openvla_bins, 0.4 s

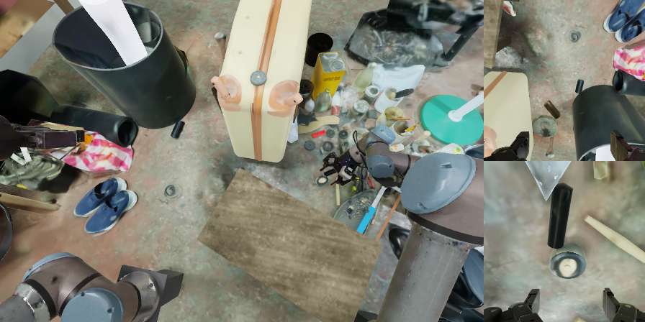R 386 72 1052, -40 55 73, 49 80 -33, 72. L -366 -57 477, 15 -16 98, -98 -12 13, 87. Camera 1129, -8 -33 -94

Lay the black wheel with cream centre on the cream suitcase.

129 134 150 127 123 115 210 128 128 128 128 128 128 254
